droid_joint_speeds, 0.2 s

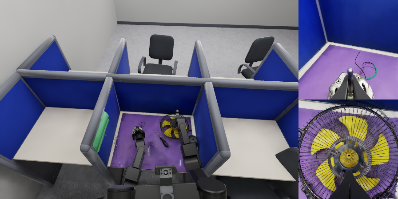R joints -39 2 8 -62 -6 -6 75, 611 -187 121, 42 1 -91, 1 -100 0, 0. L joints 18 0 -18 77 4 27 -20, 574 153 130, 95 15 -27, 16 -99 2, 7. Camera -106 77 1304, 65 -3 -76, -4 -100 0

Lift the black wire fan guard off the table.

[0.00, 0.00, 0.00, 0.00, 0.00, 0.00, 0.00, 1.00, 0.00, 0.01, 0.00, 0.00, -0.01, 0.00, 0.01, 1.00]
